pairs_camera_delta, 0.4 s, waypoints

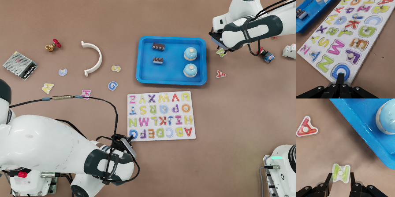R 367 -244 1157, 3 35 94, -73 -63 26, 37. L -78 175 1028, 39 -33 86, 57 82 6, 0. Camera 1043, -3 -35 -93

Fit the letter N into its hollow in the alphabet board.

R: position x=+1 y=+5 z=+4 rotation rx=-0.2 ry=+0.2 rz=+0.8 grip=-1 | L: position x=-6 y=+7 z=+12 rotation rx=-0.5 ry=-1.3 rz=+0.6 grip=-1
